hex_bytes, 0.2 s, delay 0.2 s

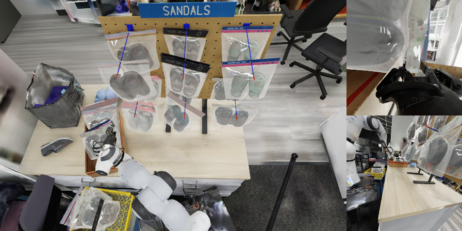R -489 1233 613, -4 30 95, -3 -95 30, 54. Camera 1447, -6 87 49, 100 6 0

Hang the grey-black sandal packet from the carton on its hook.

8008008007F67F37FFEE5
